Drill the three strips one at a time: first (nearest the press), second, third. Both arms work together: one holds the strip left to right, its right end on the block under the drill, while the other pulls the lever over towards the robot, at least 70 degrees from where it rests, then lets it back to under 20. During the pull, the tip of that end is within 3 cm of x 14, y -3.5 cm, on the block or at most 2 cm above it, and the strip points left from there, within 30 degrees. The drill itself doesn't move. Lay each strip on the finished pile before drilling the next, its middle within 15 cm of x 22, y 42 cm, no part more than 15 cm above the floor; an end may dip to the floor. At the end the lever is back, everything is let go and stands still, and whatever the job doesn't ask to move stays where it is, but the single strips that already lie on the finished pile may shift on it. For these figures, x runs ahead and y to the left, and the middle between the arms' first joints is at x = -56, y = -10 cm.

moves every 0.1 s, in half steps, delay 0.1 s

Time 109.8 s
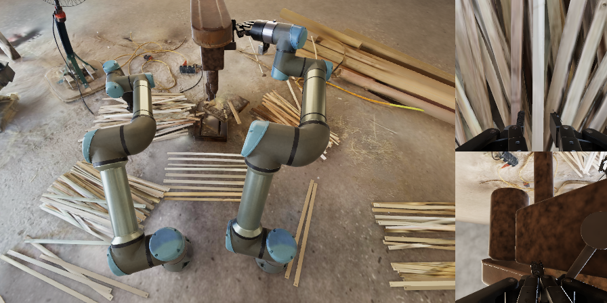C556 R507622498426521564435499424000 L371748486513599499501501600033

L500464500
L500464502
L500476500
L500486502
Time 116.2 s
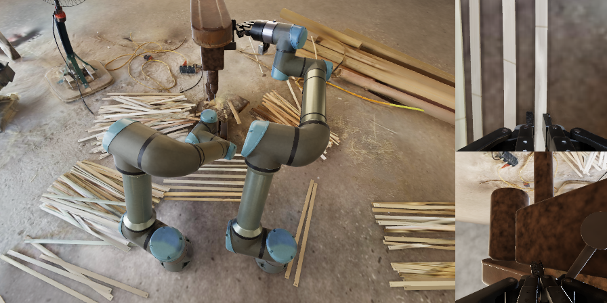C556 R507622498426521564435499424000 L482766423500600500502500600013

L500474500
L500468500
L500468500
L500466502
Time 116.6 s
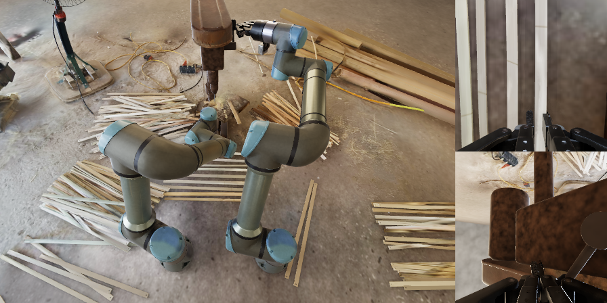C556 R507622498426521564435499424000 L482761423500600500502500600013

L500468502
L500480502
L500492500
hold
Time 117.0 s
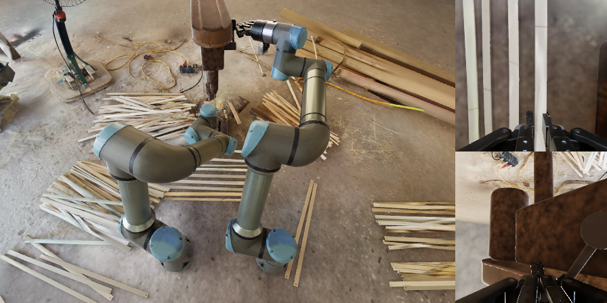C556 R507622498426521564435499424000 L482757423500600500501500600013

hold
L493494507
L472476527500504500490
L439450554500510500490
L404424575500514500490
L373404584500516500490
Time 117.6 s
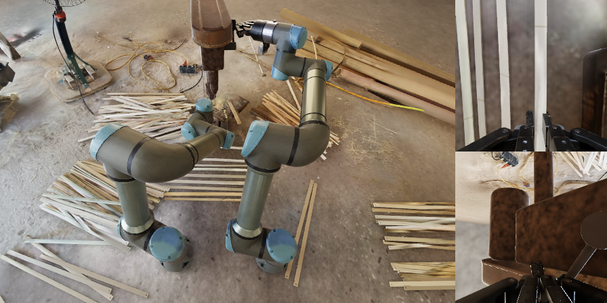C556 R507622498426521564435499424000 L473749431500600500506500600013

L347388582500518500490
L328378570500518500490
L320376552500518500490
L326382534500516500490
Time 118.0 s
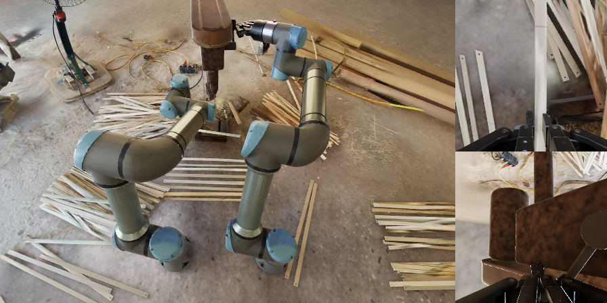C556 R507622498426521564435499424000 L444727444500600500517500598014

L345396518500516500490
L376418505500512500490
L420448499500508500490
L464478499
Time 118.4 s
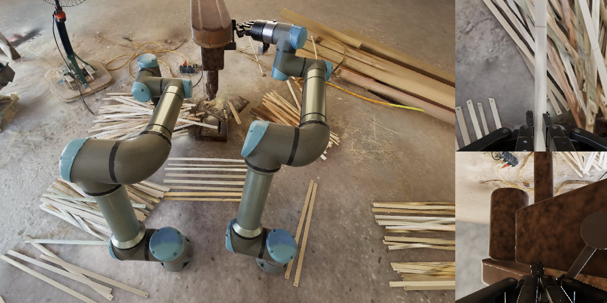C556 R507622498426521564435499424000 L420711446500600500525500597014

L492496501
hold
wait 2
L500500500500484500490
L500500500500470500490
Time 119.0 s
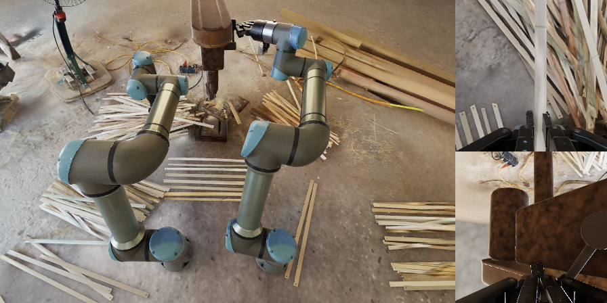C556 R507622498426521564435499424000 L419711446500600500525500597014

L500500500500458500490
L500500500500458500490
L500504500500458500490
L500506500500458500490
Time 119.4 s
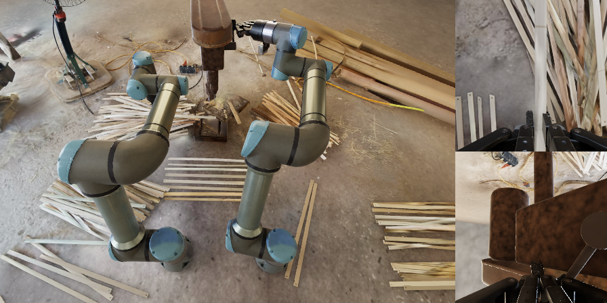C556 R507622498426521564435499424000 L419711446500600500498500600014

L500514500500458500490
L500520500500458500490
R501492492 L500520500500470500490
R503484484 L500514498500482500490
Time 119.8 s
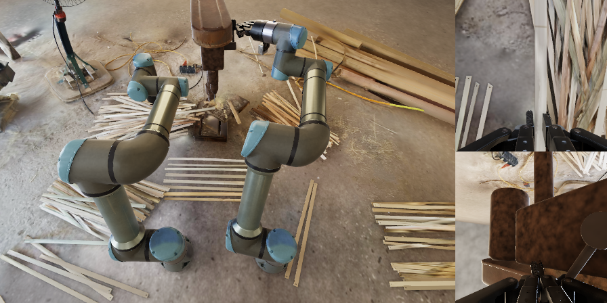C556 R507622498426521564435499424000 L419713446500600500473500596014

R504476476 L500508498
R504474474 L500504498
R503478472
R503480472
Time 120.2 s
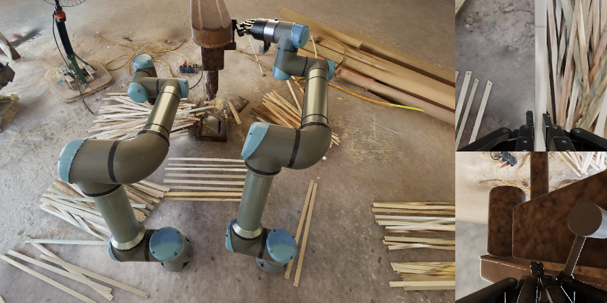C556 R508619494426521564435499424000 L419714446500600500470500595014

R505482469
R505482469
R505486467
R503488468
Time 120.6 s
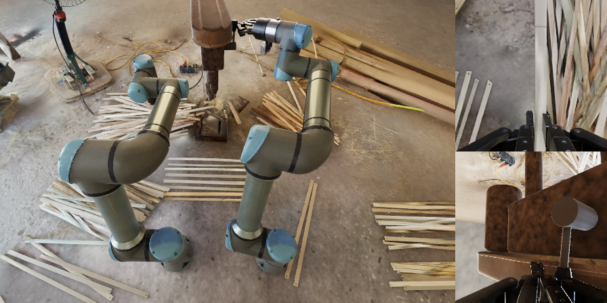C556 R508616489426521564435499424000 L419714446500600500470500595014

R503492466
R503494466
R505496465
R505498467
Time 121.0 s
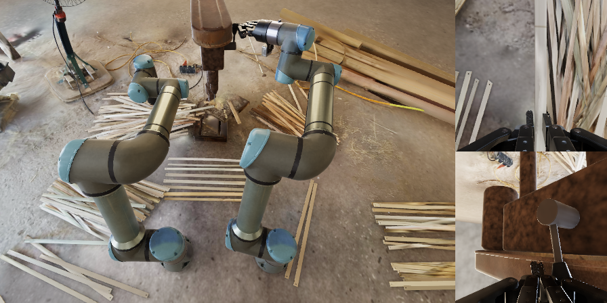C556 R509616483426521564435499424000 L419714446500600500470500595014

R505500467
R505504467
R505506467
R503508468
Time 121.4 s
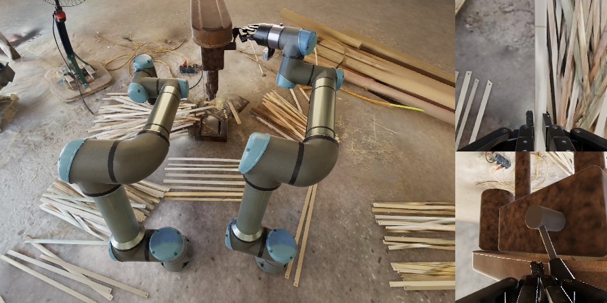C556 R510617477426521564435499424000 L419714446500600500470500595014

R503510470
R503512472
R502508482
R501502492
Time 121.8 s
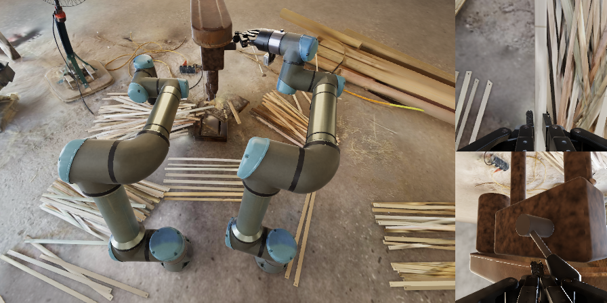C556 R510619472426521564435499424000 L419714446500600500470500595014

R502498498
hold
R501494508
R500488518
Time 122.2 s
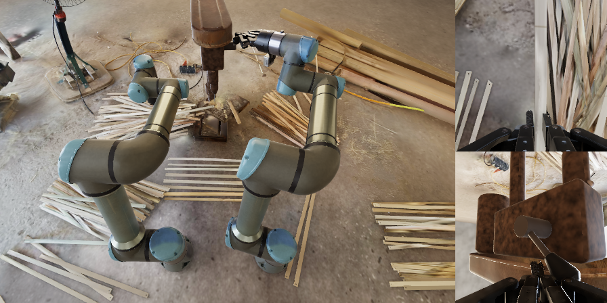C556 R510618472426521564435499424000 L419714446500600500470500595014

R499484528
R499488530
R497492532
R497494532
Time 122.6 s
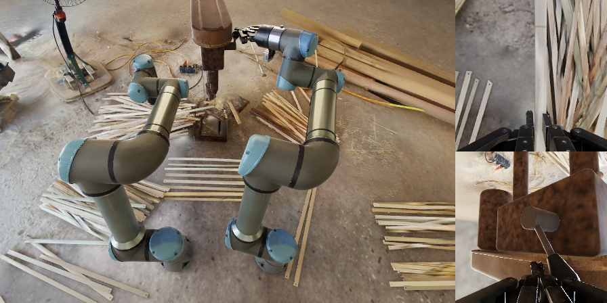C556 R510616477426521564435500424000 L419714446500600500470500595014

R497496532
R499496532
R499500532
R497502532
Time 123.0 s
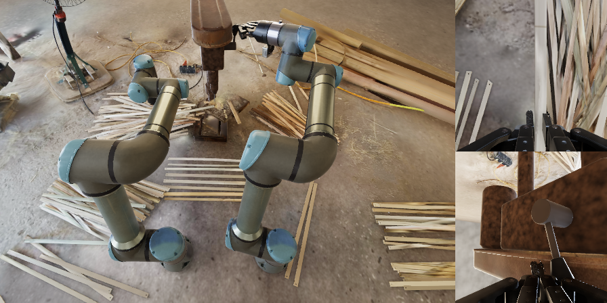C556 R509615482426521564435500424000 L419714446500600500470500595014

R497506532
R497508532
R499510530
R499510528
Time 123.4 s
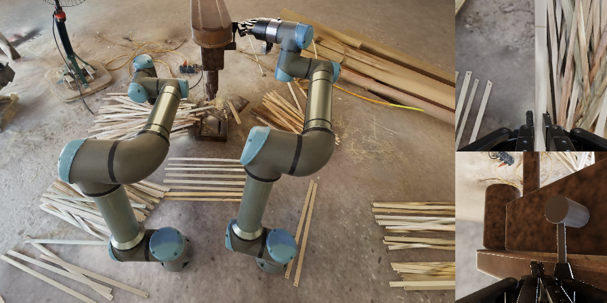C556 R508616489426521564435499424000 L419714446500600500470500595014

R498508520
R498508518
R499510516
R500510518
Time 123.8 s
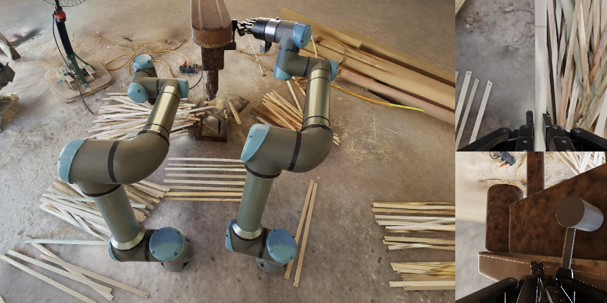C556 R508617492426521564435499424000 L419714446500600500470500595014

R499512516 L500496500500506500490
R499510516 L500492500498512500490
R499510514 L500490500498514500490
R499508512 L500490502500512500490
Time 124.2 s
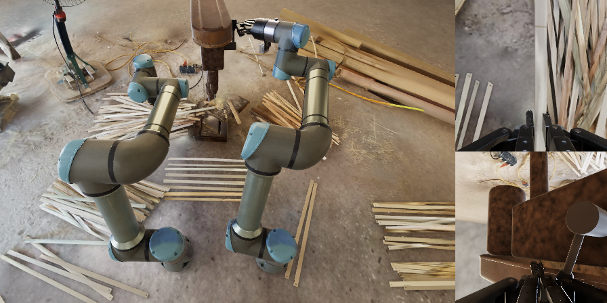C556 R508619495426521564435499424000 L419713446500600500476500597014

R499506508 L500496502500508500490
R499506508 L500496502500510500490
R501508508 L500494500500512500490
R501508508 L500496500500514500490
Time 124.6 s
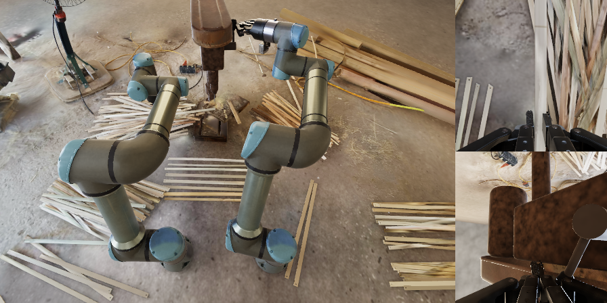C556 R508620496426521564435499424000 L419712446500600500481500598014

R501508506 L500494500500512500490
R499506506 L500494500500512500490
R499506506 L500494500500510500490
R499506506 L500494502500510500490
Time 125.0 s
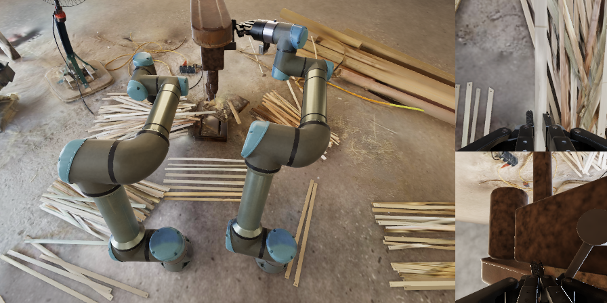C556 R507622497426521564435499424000 L419712446500600500489500599014

R500504504 L500494502500508500490
L500494502500512500490
L500496500500514500490
L500494500500516500490
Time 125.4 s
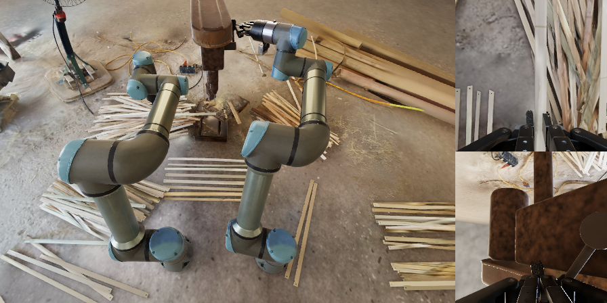C556 R507622498426521564435499424000 L419711446500600500496500600014

L500494500500516500490
L500492500500518500490
L500494500500512500490
L500494500500514500490
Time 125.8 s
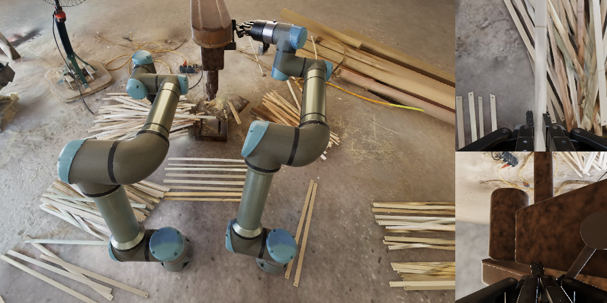C556 R507622498426521564435499424000 L419710446500600500507500600014

L500494502500516500490
L500494502500522500490
L500494500500522500490
L500496500500514500490
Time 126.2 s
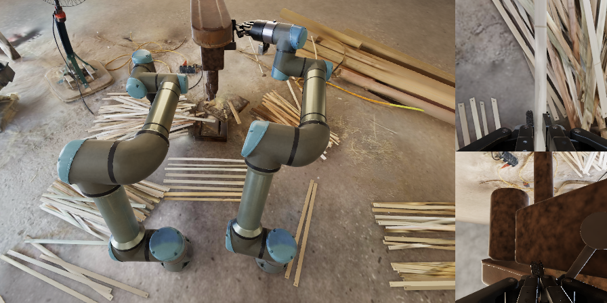C556 R507622498426521564435499424000 L419709446500600500516500599014

L500496500500506500490
hold
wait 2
L491504513
L470516541500496498490
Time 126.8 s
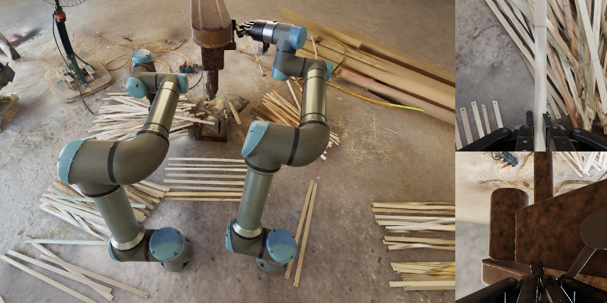C556 R507622498426521564435499424000 L419709446500600500521500598014

L435540580497490494490
L400566611497486490490
L369592624497484488490
L348612620499482488490
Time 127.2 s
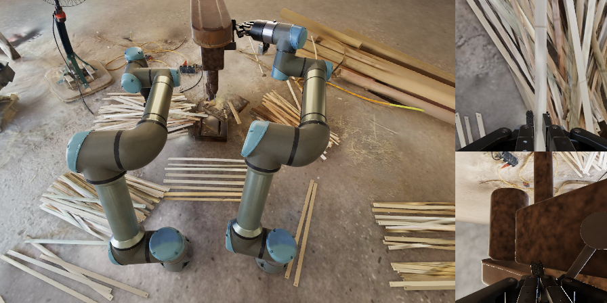C556 R507622498426521564435499424000 L403718464505600499513500599014

L341624603499482490490
L348624578499484490490
L372608552499488492490
L416574530499492494490
